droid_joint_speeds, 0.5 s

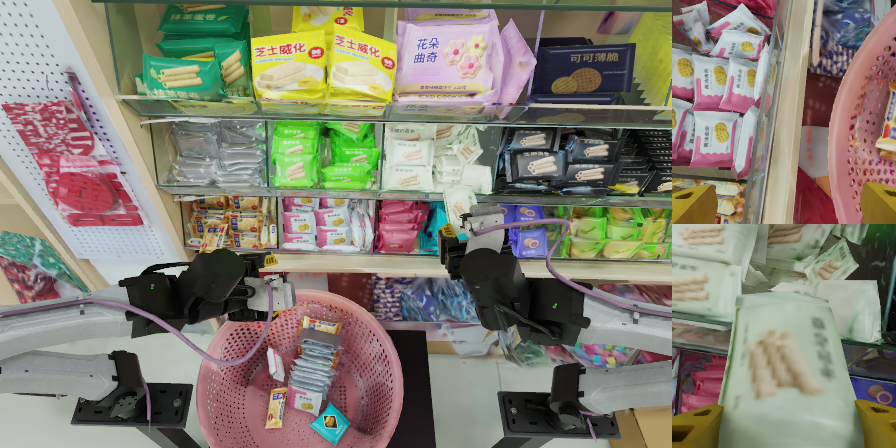R joints 71 58 46 -14 64 17, 225 -198 284, 98 8 -19, 11 -99 12, 51. L joints -64 58 37 -16 -15 38, 175 135 170, 57 -58 -58, -78 -14 -61, 64. Camera -263 14 954, 59 1 -81, 2 -100 0

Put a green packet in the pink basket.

[0.00, 0.02, 0.03, -0.05, 0.00, 0.04, 0.50, -0.17, 0.51, 0.71, -0.27, -0.85, -1.23, 0.13]
